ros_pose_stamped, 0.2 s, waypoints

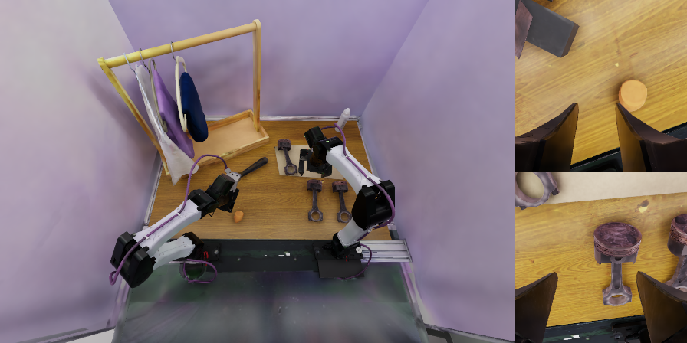R 315 -212 132, 28 -8 -96, -15 -99 4, 85. L 191 166 97, 47 -23 -85, -41 -91 2, 40. Camera -143 40 976, 49 0 -87, -1 -100 0
right_pose: {position: {x: 0.3155, y: -0.2116, z: 0.1321}, orientation: {x: 0.987, y: -0.070, z: 0.144, w: 0.031}}
right_gripper: {position: 0.0846}
left_pose: {position: {x: 0.1910, y: 0.1657, z: 0.0969}, orientation: {x: 0.941, y: -0.200, z: 0.264, w: 0.066}}
left_gripper: {position: 0.0401}

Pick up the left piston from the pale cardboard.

right_pose: {position: {x: 0.3812, y: -0.1720, z: 0.1341}, orientation: {x: 0.980, y: -0.050, z: 0.193, w: 0.026}}
right_gripper: {position: 0.0852}
left_pose: {position: {x: 0.2193, y: 0.1883, z: 0.0964}, orientation: {x: 0.894, y: -0.291, z: 0.318, w: 0.124}}
left_gripper: {position: 0.0395}
